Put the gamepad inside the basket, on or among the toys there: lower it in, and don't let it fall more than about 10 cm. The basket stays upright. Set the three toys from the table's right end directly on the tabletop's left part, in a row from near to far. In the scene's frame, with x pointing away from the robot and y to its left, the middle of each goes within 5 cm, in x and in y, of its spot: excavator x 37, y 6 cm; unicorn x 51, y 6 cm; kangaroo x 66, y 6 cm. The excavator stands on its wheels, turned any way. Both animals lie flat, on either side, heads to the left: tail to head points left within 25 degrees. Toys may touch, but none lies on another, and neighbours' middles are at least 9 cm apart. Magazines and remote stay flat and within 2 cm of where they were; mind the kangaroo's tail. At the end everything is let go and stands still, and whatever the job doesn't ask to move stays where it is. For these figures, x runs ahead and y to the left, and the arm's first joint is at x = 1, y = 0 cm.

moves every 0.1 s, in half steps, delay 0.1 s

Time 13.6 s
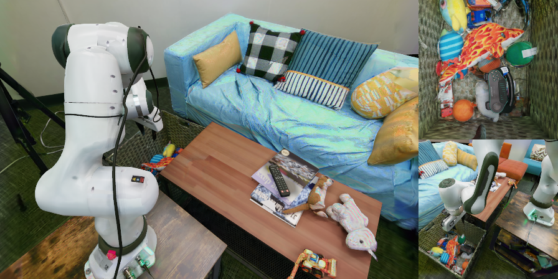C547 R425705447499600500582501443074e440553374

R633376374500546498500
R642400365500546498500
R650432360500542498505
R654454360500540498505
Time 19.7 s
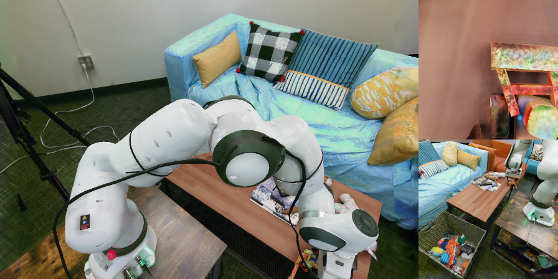C547 R594720306499600500464500407069e514573326

R500502500500498498460
R498502500500500498460
R496502500500500500460
R494502501500500500460
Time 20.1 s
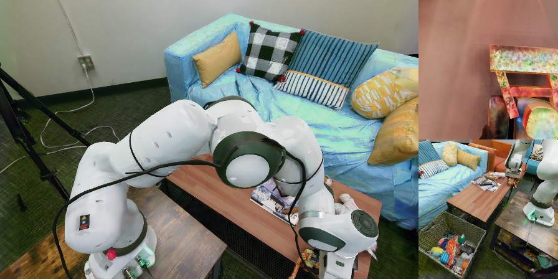C547 R595720306500600500465500407066e513573326

R486476503
R480450506
R469410509
R461374514
R457372514
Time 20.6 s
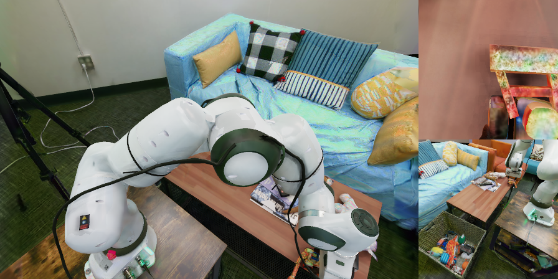C547 R595714307501600501464502407066e511569326

R455384510
R454420504497500506490
R458450498497500508490
R463472495495500509490
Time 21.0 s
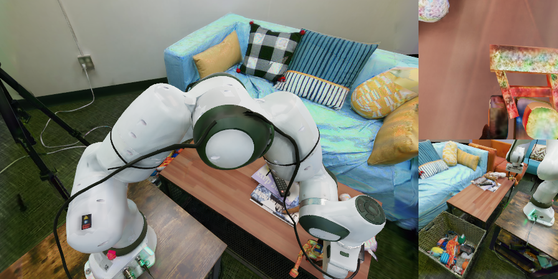C547 R593702309503600502465503406066e506560327

R469482493495500509490
R475482492495500509490
R479480494495500507490
R484480495497502506490
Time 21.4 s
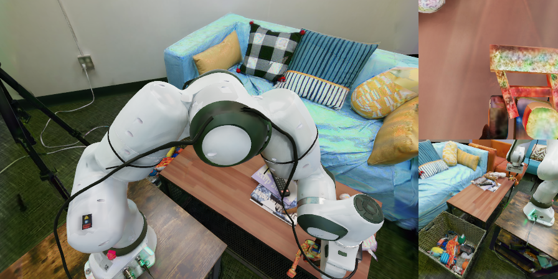C547 R590702308501600501466501406066e505559327

R488482499
R492488501
R496496500
hold
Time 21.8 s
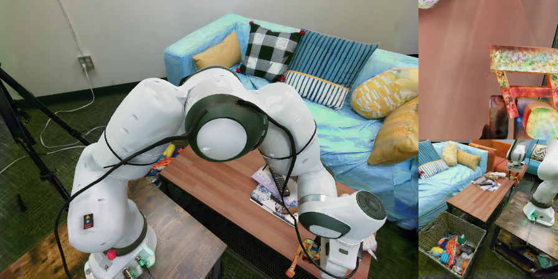C547 R589699308499600500465500406066e503557327

R502506500
R502506500
R504504500
R504504500
R504504500
R504504500
R504504500
R504504500
R504504500
R504504500
R506504499
R506502501
R506502501
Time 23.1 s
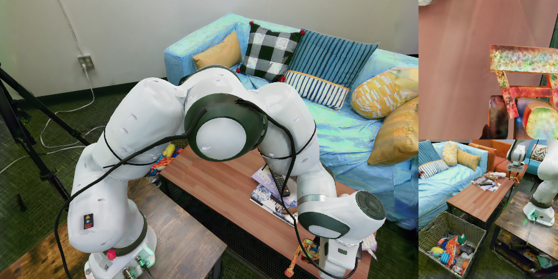C547 R588700308499600500464500407066e503557327

R506500501
R506500501
R506500501
R504502502
hold
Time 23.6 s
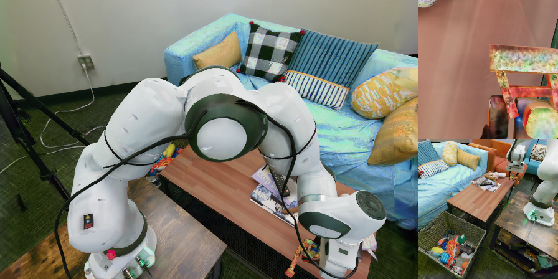C547 R589700308499600500465500407066e503557327

hold
hold
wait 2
R482498520500488498490
R461496538500474498490
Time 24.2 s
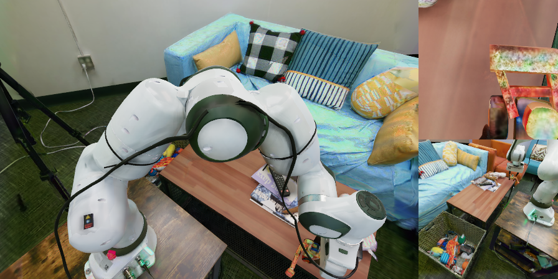C547 R589700308499600500465500406066e503557328

R424494571500450500490
R386490597500430500490
R358480615502418500490
R340472623502410500490
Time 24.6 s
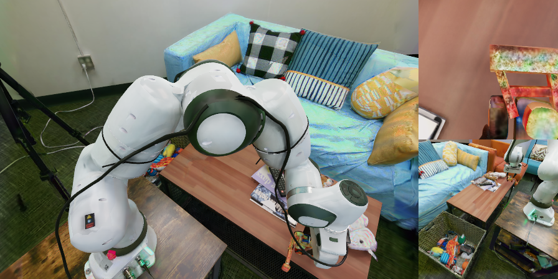C547 R580702321499600499491499400066e500554330

R332468620502406500490
R330466614502406498490
R329468608502404498490
R329470604500404498490
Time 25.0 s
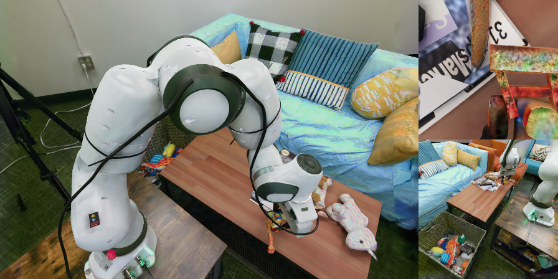C547 R559701341499600500537500407066e490546334

R330472600500404498490
R332474597500406498490
R332474595502406498490
R334476593502406498490
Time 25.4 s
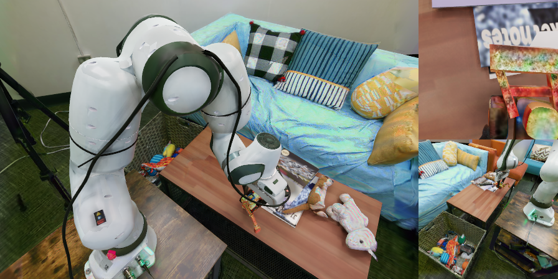C547 R536700360499600499575500434066e480540338

R335476589502404498490
R337478587502404498490
R339478585502406498490
R341480583502406498490
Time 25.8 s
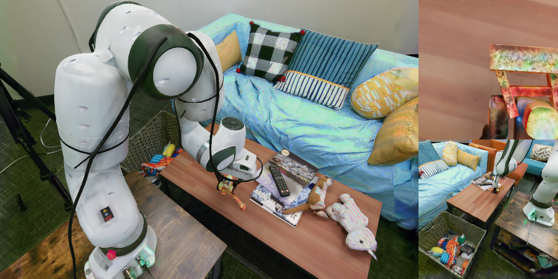C547 R513700377499600499597501475066e472537341

R343482580502406498490
R343484580502406498490
R363520567502418498490
R382556555502428498490
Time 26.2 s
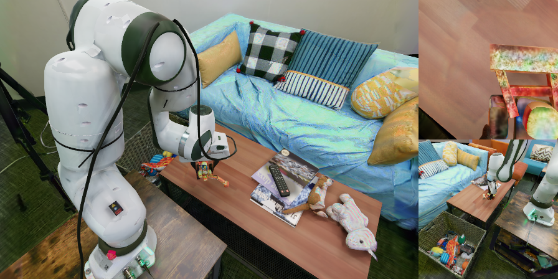C547 R489699392499600500598501521066e465537347

R428584527500454498490
R466602505498476500490
R498596496498490500490
R514582495
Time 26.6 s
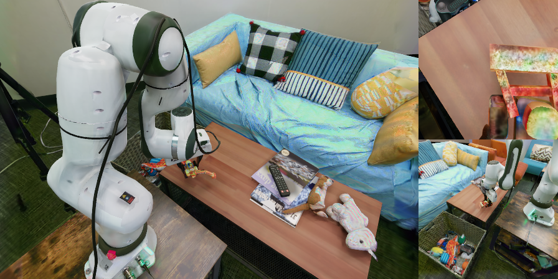C547 R478710395499600500592501540066e463543358

R516564497
R514550499
R510532499
R508518499
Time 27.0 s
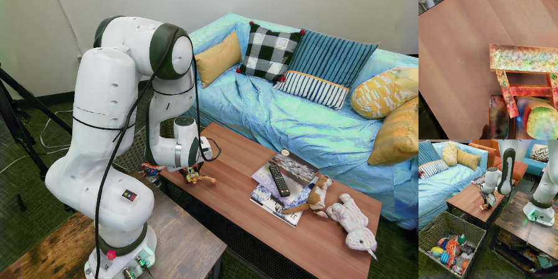C547 R479718395499600499592502540066e465550366

R508506499
R508500497
R508498497502500498520
R506498495502500498520
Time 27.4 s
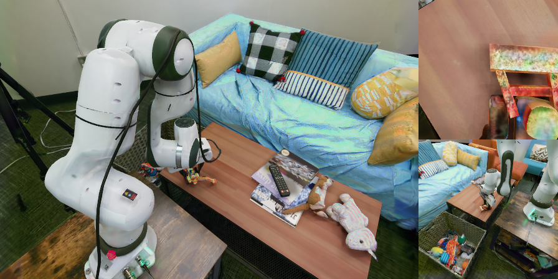C547 R480719396499600500592501540068e465552368

R501500494500500498517
R499500492
R495500492
R495500494
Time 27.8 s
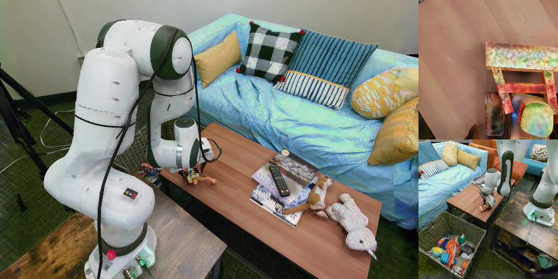C547 R480719396500600500591500540084e465552369

R498500496
hold
hold
hold
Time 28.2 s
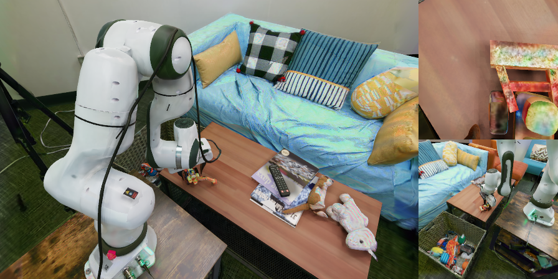C547 R480719395500600500591500540084e464550366

hold
R500470500
R500442500
R500402500500502500500
R502368496498506500500
R527336486498520500500
R554318475498534500500
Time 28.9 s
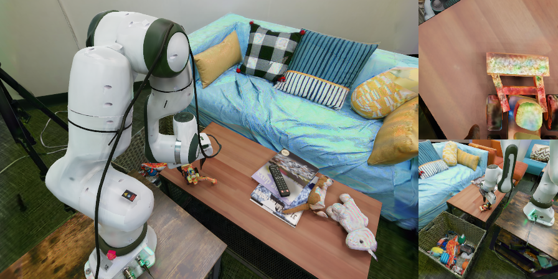C547 R481705398499600501594500534084e462541354

R606350456496542498500
R643390443496542498500
R665440437494540501500
R669478441494538503500
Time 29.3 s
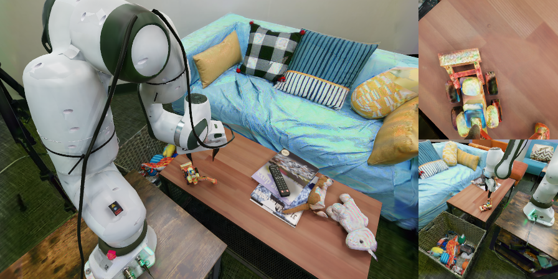C547 R499689392502600502599498514084e461532339

R676500452496538504496
R681512462497536506500
R684518469497536508500
R686522473497536508500
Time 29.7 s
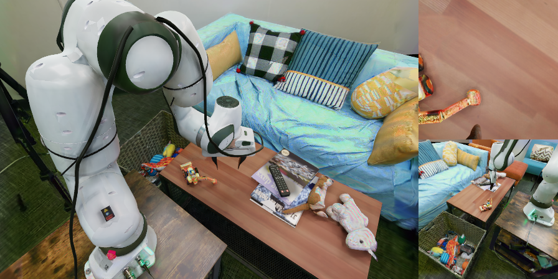C547 R526688383503600501600497493082e468534337

R687524477499536508500
R687524477499536508500
R687524479499536510500
R689524479501536510500
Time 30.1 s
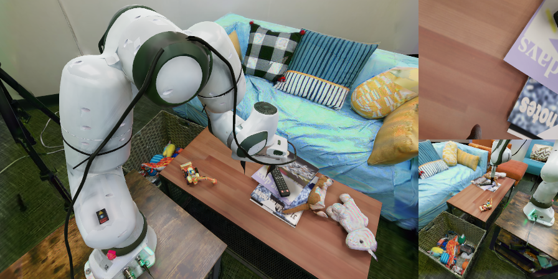C547 R553689377504600499596496472082e480540338

R691524483501536508495
R691524483503538508495
R691526485503540508495
R692526487503540510500
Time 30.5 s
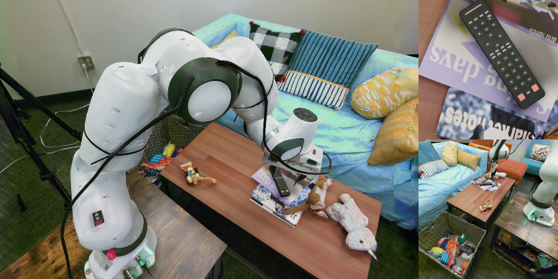C547 R581690370504600499589496455077e493551339

R684526491503538510500
R676524494505536508500
R639524504505528508500
R605522511507522507500
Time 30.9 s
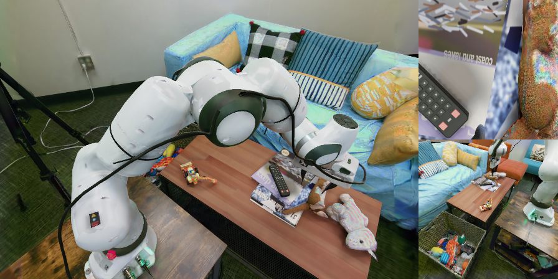C547 R606692364503600497579496439076e504564340

R562518521507514507500
R530512525507508507500
R510506527505504508500
R500500524505502508500
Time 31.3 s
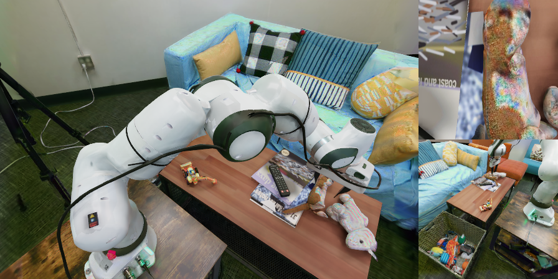C547 R614695364503600497576496435076e509572340

R496498522505502508500
R494498523505502508500
R496500520505502508500
R497502514505500506500
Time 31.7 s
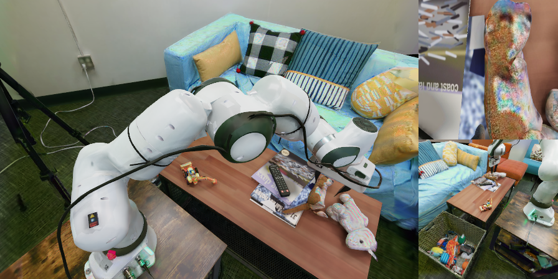C547 R614694366501600498575498434076e510574340

R499502508
R498504502
hold
hold
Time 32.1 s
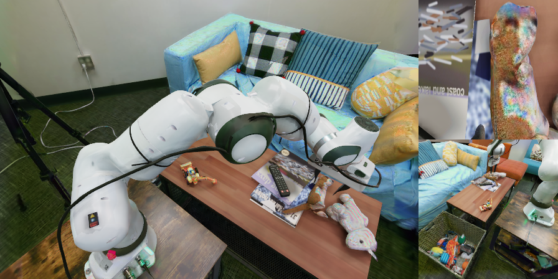C547 R614695367500600499575500434076e510575340

hold
R500496498
R500496498
hold
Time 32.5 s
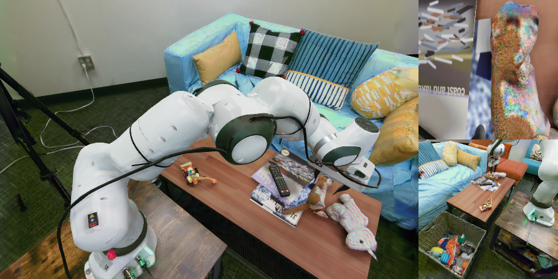C547 R614695367499600500576500434076e510575340

hold
hold
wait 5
R514502517500496500500
R527506534500490500500
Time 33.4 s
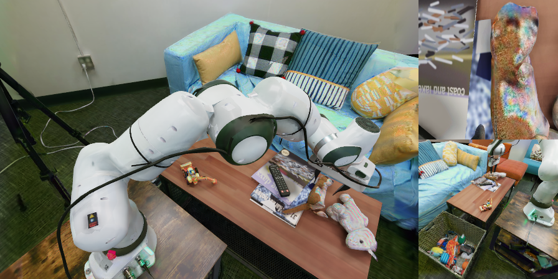C547 R614694367499600500576501435076e511576340

R538528545500486500500
R547556550498486500500
R539580535496490498500
R530592519496494498500
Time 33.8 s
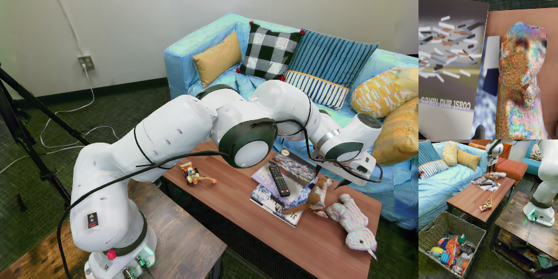C547 R618696373499600502579502439076e512581341

R521592506496496498500
R518584502
R520574502496498496500
R520568502497498494500
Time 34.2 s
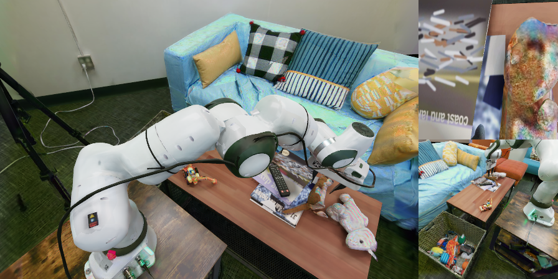C547 R618708374497600501580503440076e515591342

R520560502497498494500
R520556502497498494500
R520542502497498494500
R520530502497498492500
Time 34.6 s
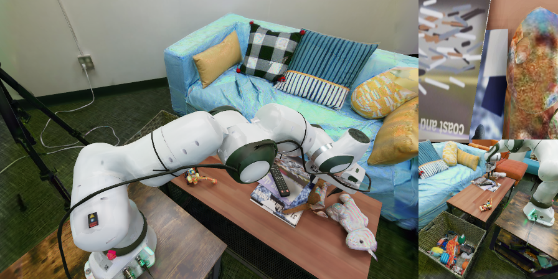C547 R618714374497600501580503440076e516596342

R518522502497498492500
R518516502497498494500
R516514501497498494500
R516516501497498494500
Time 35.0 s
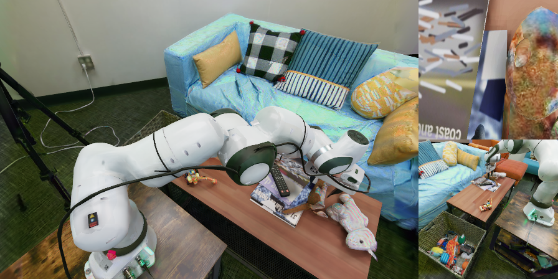C547 R619715374497600501580503440076e516598342

R512516499497498494460
R510512499498500496460
R506508499498500498460
R502502500498500498460
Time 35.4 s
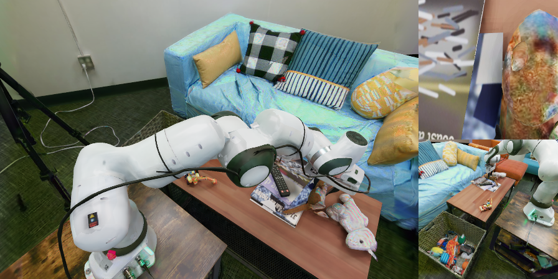C547 R620716374499600500581501441049e516600342

R500502500500502498460
R498502500500502500460
R490474501
R484448501
R472410503
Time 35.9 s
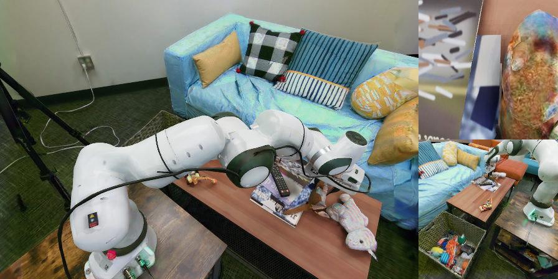C547 R621715375500600500581500441048e516597342

R458376504
R454374500
R449386497
R449424491497502506490
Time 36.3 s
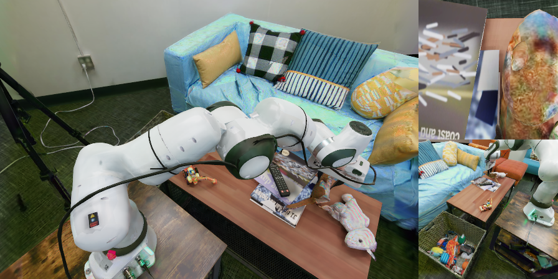C547 R621702377503600501581499441048e514590343

R451456486497502506490
R456478484497502506490
R463484485497502506490
R469484487
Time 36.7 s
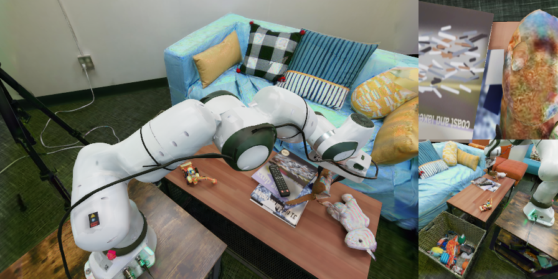C547 R618699376501600501581499442048e513584343

R473480490
R477480490
R479486492
R481496492
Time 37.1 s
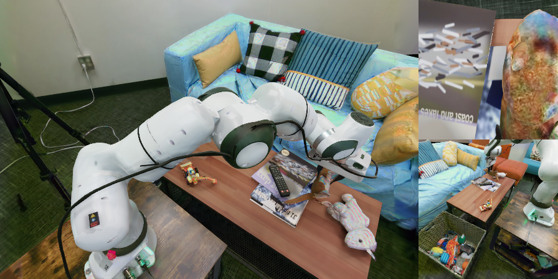C547 R617696376501600500581499441048e512581342

R485506491
R491510495
R498510496
R504506500
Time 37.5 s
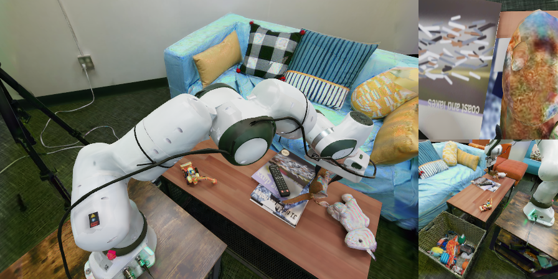C547 R614696375499600500581501441048e511579342

R508502501
R508500501
R508500503
R508500503
R508500503
R508500503
R506502501
R504504502
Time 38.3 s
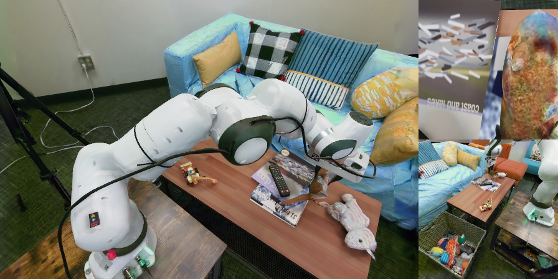C547 R615696375500600499581500441048e511579342

R504506502
R502506502
R502506502
hold
